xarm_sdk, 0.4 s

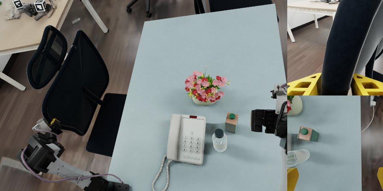R 269 -345 318, 47 2 -88, 1 -100 -2, 94. L 281 725 107, 83 53 -18, 53 -85 0, 31. Camera 3 -203 974, 43 37 -82, 18 -93 -33
right.set_servo_cartesian([268.5, -345.2, 318.3, -178.9, -28.2, -0.2])
right.set_gripper_position(850)
left.set_servo_cartesian([281.5, 725.2, 106.8, -178.6, -79.5, 30.9])
left.set_gripper_position(281)

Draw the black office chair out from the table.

right.set_servo_cartesian([268.5, -345.2, 318.3, -178.9, -28.3, -0.1])
left.set_servo_cartesian([282.5, 737.9, 107.7, -181.6, -79.7, 33.8])
left.set_gripper_position(0)
